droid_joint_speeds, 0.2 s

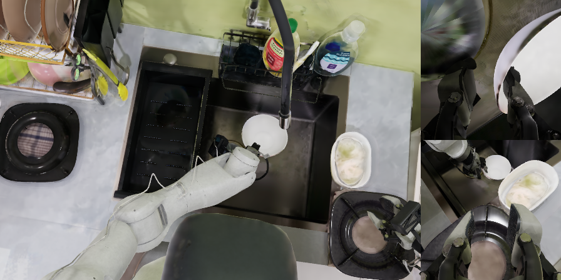R joints -1 32 -10 -116 -30 -52 -1, 289 -371 150, 53 69 -49, 79 -61 -1, 40. L joints 43 -101 -21 -43 -68 35 33, 450 -85 -186, 39 -18 -90, 84 -34 43, 30. Camera 161 14 1166, 23 3 -97, 14 -99 0

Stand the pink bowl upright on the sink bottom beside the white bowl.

[0.00, 0.00, 0.00, 0.00, 0.00, 0.00, 0.00, 0.67, 0.00, 0.00, 0.00, 0.01, 0.00, -0.01, -0.01, 0.75]
